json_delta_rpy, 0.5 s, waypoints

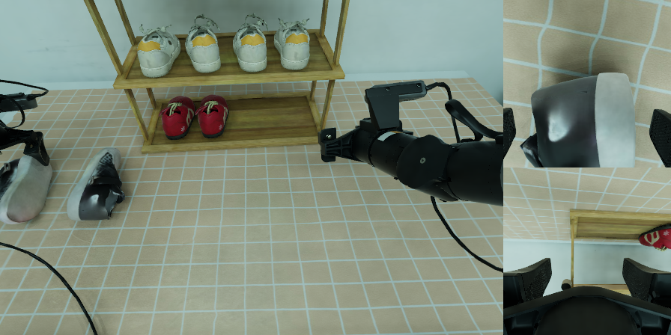R 406 -194 146, 85 14 -51, -16 99 0, 86. L 443 479 59, 16 3 -99, 18 -98 -1, 97. Camera 6 -25 496, 68 1 -73, -1 -100 -2

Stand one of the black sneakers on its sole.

{"right": {"position": {"x": -3.7, "y": -1.9, "z": -6.6}, "rotation": {"roll": 0.0, "pitch": 1.3, "yaw": -0.1}, "grip": 0.87}, "left": {"position": {"x": 6.0, "y": 1.6, "z": -16.9}, "rotation": {"roll": 0.2, "pitch": -0.3, "yaw": -0.4}, "grip": 0.43}}
